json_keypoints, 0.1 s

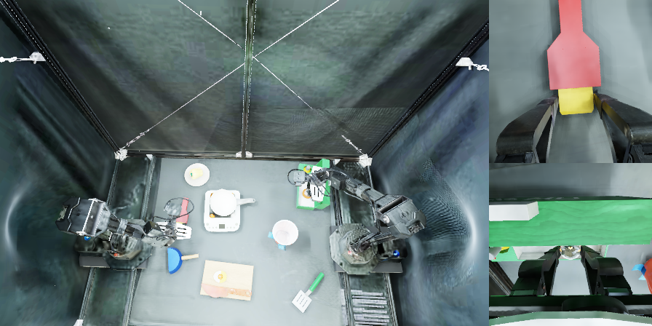R 239 -294 62, 1 20 -98, -99 12 1, 27. L 86 270 10, 47 -7 -88, -13 -99 1, 35. Camera -206 16 1263, 43 -2 -90, 2 -100 3
{"right": {"points": [237.0, -317.3, 179.3, 262.1, -296.5, 61.4, 215.2, -290.9, 61.9]}, "left": {"points": [29.9, 278.9, 116.0, 82.3, 242.6, 10.7, 89.5, 297.4, 9.9]}}

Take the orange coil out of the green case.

{"right": {"points": [239.7, -314.4, 232.6, 253.3, -290.9, 115.3, 233.4, -288.7, 115.1]}, "left": {"points": [29.8, 278.9, 116.0, 84.6, 260.0, 10.5, 87.2, 279.8, 10.2]}}
